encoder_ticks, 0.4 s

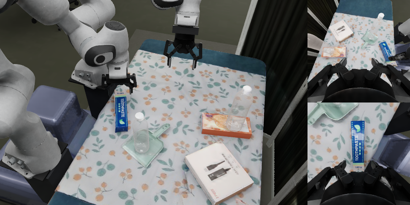R joints 20 -5 43 -156 12 151 73, 183 95 94, -5 -1 -100, -91 -42 5, 85. L joints -17 -20 18 -149 -30 131 54, 425 175 243, 9 -47 -88, -98 -19 1, 85. Camera 584 -611 903, -22 64 -74, 94 33 0
2278,1994,2532,269,2180,3764,2876,85,1859,1823,2250,348,1706,3542,2666,85

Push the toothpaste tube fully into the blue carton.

2307,1851,2516,277,2256,3631,2822,85,1859,1823,2250,348,1706,3542,2666,85
